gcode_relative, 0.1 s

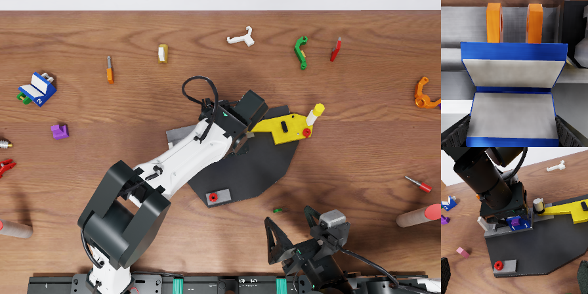R 138 -108 207, 86 41 -28, 28 -87 -40, 94. L 334 19 60, 24 5 -97, 23 -97 1, 56. Camera 41 24 908, 32 0 -95, 0 -100 0

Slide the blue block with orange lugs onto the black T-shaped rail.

T1 G91 G1 X0.0 Y0.0 Z0.0 A0.0 B0.0 C0.0 S94.9
T2 G91 G1 X0.6 Y-0.3 Z0.1 A0.0 B0.0 C0.0 S15.5
